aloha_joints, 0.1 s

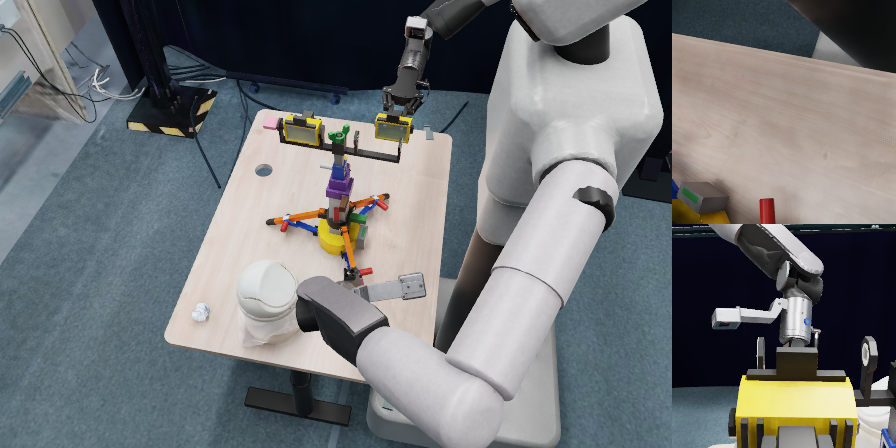R joints 24 86 -72 -101 74 -44 64, 252 -176 353, 7 100 -2, 100 -8 -4, 22. L joints -60 64 102 -97 27 -41 -23, 271 138 155, -13 -63 -77, -33 76 -56, 29. Camera 214 696 1121, 11 -59 -80, -98 -19 0
[-1.049, 1.108, 1.776, -1.698, 0.477, -0.716, -0.400, 0.42, 0.420, 1.509, -1.256, -1.761, 1.298, -0.774, 1.125, 0.31]

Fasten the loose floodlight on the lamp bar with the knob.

[-1.056, 1.132, 1.747, -1.721, 0.494, -0.788, -0.327, 0.25, 0.468, 1.468, -1.218, -1.771, 1.280, -0.703, 1.108, 0.14]
